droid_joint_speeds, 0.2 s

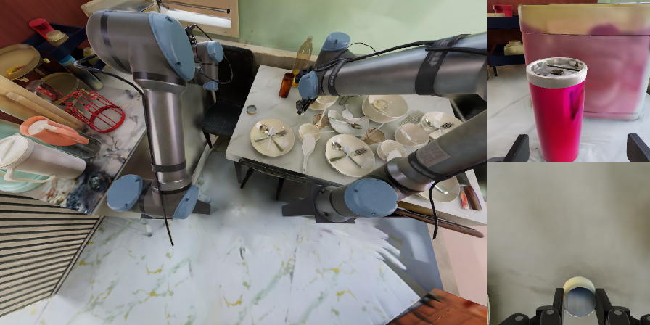R joints -64 -100 -120 -52 91 -8, 476 -293 69, 0 0 -100, 56 -83 0, 31. L joints -97 -137 -87 4 152 -37, 761 404 185, 47 84 -27, 88 -48 2, 87. Camera -70 3 648, 38 2 -92, 2 -100 -1

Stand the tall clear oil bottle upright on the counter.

[0.00, 0.04, 0.10, -0.14, -0.04, -0.04, 0.80, -0.07, 0.01, -0.01, -0.01, 0.01, -0.02, 0.00]
